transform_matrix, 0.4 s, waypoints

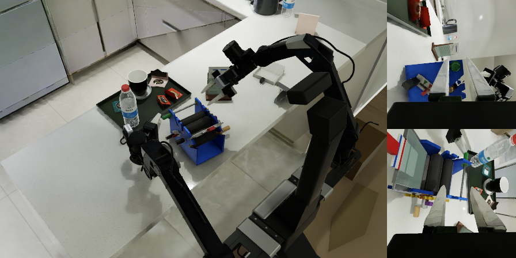R 443 -58 209, 38 68 -62, 86 -2 51, 40. L 543 103 124, 47 -88 5, -6 2 100, 28. Camera -235 649 1148, 48 -45 -75, -69 -73 0
right matrix: -0.335 0.862 0.381 0.443 0.730 -0.019 0.683 -0.058 0.596 0.507 -0.623 0.209; gripper: 0.040
left matrix: 0.879 -0.061 0.472 0.543 0.474 0.023 -0.880 0.103 0.043 0.998 0.049 0.124; gripper: 0.028

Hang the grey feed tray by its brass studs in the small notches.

right matrix: 0.045 0.787 0.616 0.399 0.857 -0.347 0.382 -0.150 0.514 0.510 -0.689 0.194
left matrix: 0.880 -0.059 0.472 0.543 0.474 0.022 -0.880 0.103 0.042 0.998 0.048 0.124
